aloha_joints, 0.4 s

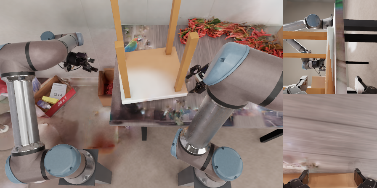R joints 64 -75 126 -120 -63 -130, 438 -237 17, -8 55 -83, -99 -15 0, 88. L joints 99 -27 67 -40 -151 91, 560 293 18, -34 -94 0, 0 0 -100, 88. Camera -109 -3 984, 45 2 -89, 2 -100 -1
[1.725, -0.477, 1.166, -0.690, -2.629, 1.582, 1.00, 1.109, -1.308, 2.207, -2.100, -1.100, -2.261, 1.00]

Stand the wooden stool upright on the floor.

[1.725, -0.477, 1.167, -0.690, -2.629, 1.582, 1.00, 1.151, -1.348, 2.293, -2.192, -1.064, -2.163, 1.00]
